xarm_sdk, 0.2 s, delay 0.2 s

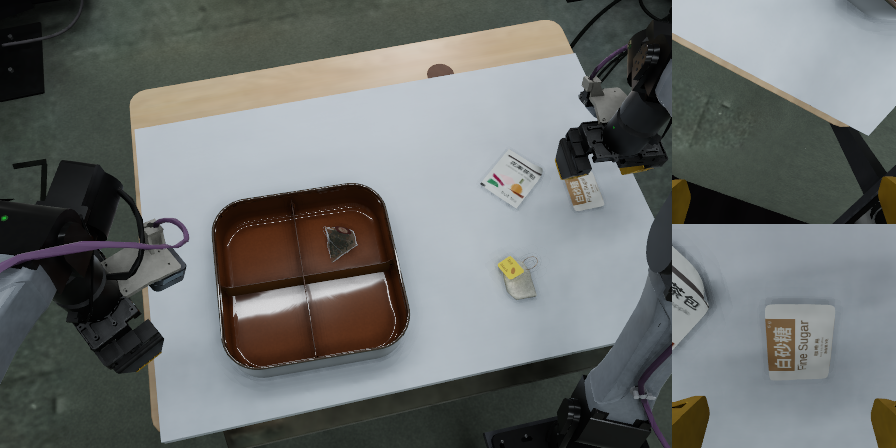R 361 -470 72, 2 1 -100, -9 -100 -2, 79. L 250 223 148, -1 1 -100, -87 -49 0, 92. Camera -3 8 852, 41 -9 -91, -21 -98 0
right.set_servo_cartesian([361.1, -470.4, 72.4, -179.1, -0.9, -5.0])
right.set_gripper_position(721)
left.set_servo_cartesian([249.5, 222.6, 148.0, 179.8, 0.5, -60.4])
left.set_gripper_position(840)

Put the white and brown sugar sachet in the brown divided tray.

right.set_servo_cartesian([362.1, -473.3, 41.3, -180.1, 0.4, -4.0])
right.set_gripper_position(726)
left.set_servo_cartesian([249.3, 222.6, 147.9, 179.8, 0.5, -60.5])
left.set_gripper_position(850)
